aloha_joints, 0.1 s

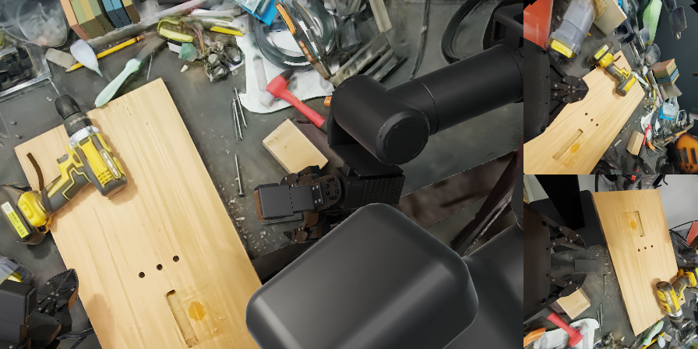R joints -39 -51 67 -140 -97 70 -49, 208 -54 74, 14 34 -93, 91 -42 -1, 61. L joints 36 35 25 -142 -3 52 -61, 301 298 111, 42 -45 -79, -73 -68 0, 0. Camera 146 38 1087, 13 -9 -99, -55 -84 0
[0.630, 0.611, 0.430, -2.479, -0.051, 0.906, -1.059, 0.00, -0.675, -0.889, 1.172, -2.447, -1.688, 1.230, -0.849, 0.57]

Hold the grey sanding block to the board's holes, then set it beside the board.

[0.630, 0.611, 0.430, -2.479, -0.051, 0.906, -1.059, 0.00, -0.719, -0.932, 1.138, -2.501, -1.819, 1.237, -0.917, 0.57]
